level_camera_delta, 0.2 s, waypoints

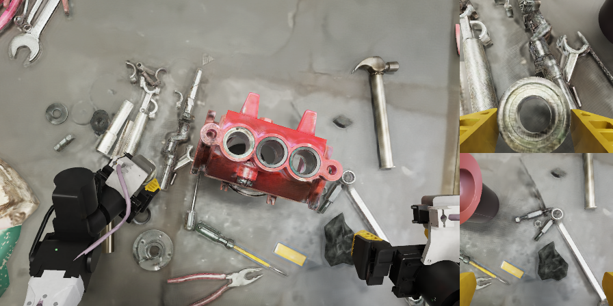R 280 494 -71, -3 89 45, 100 1 5, 94. L -129 731 25, 43 73 54, 78 0 -62, 52. Camera 808, 7 99 10, 100 -7 0

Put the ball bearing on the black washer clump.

R500500500500500500500 L500504457499491501487
